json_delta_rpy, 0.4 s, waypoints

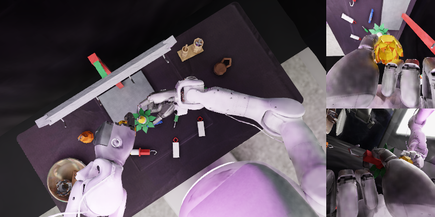R 433 65 201, -38 93 -1, -91 -37 21, 14, tips -47 -82 192, -45 -105 193, -27 -77 97, -7 -80 91, 11 -88 81. L 434 125 376, 28 3 -96, 75 -63 20, 57, tips -54 63 196, -55 132 197, -27 77 97, -6 80 92, 12 87 83. Camera 379 24 1045, 6 -5 -100, -58 -81 0

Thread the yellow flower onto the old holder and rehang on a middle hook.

{"right": {"position": {"x": 0.1, "y": 0.0, "z": -0.2}, "grip": 0.00, "thumb": {"thumb_x": 0.0, "thumb_y": 0.3, "thumb_z": 0.1}, "middle": {"middle_x": 0.0, "middle_y": 0.0, "middle_z": -0.1}}, "left": {"position": {"x": 10.1, "y": -43.7, "z": 4.1}, "rotation": {"roll": 3.5, "pitch": 10.8, "yaw": 2.9}, "grip": 0.38}}
